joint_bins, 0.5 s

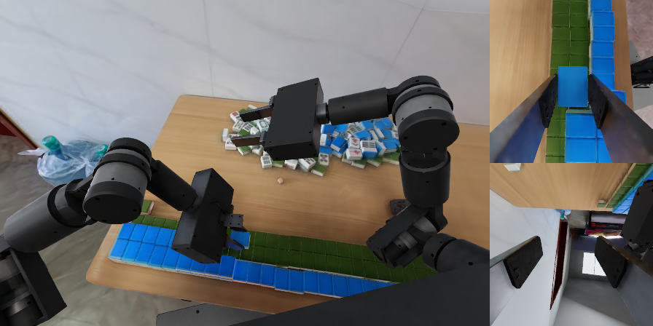R joints 138 -92 62 110 45 -87 -9, 502 -87 239, 41 79 -46, -90 42 -9, 62. L joints -129 -103 161 -98 -48 90 19, 332 -43 73, -17 -48 -86, -94 33 1, 31. Torso joints 467. Base. Head -12 52. Camera 149 -17 589, 60 -13 -79, -20 -98 1

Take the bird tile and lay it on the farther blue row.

128 128 128 128 128 128 128 185 149 131 122 123 145 136 142 80 128 128 128 128 128 128
